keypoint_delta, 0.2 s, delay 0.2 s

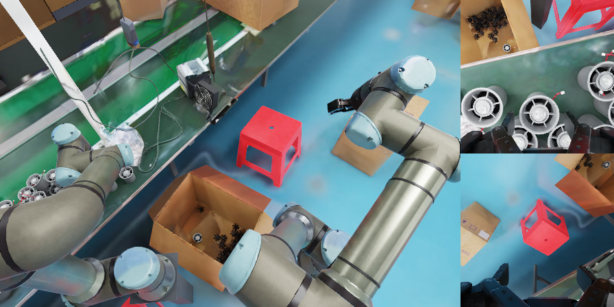R 356 629 559, -1 88 48, -100 3 -7, 88. L -523 969 495, 0 100 0, -76 -1 -64, 68. Camera 1779, -1 84 54, 100 1 0

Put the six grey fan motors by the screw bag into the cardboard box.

L500534499497501496504501502
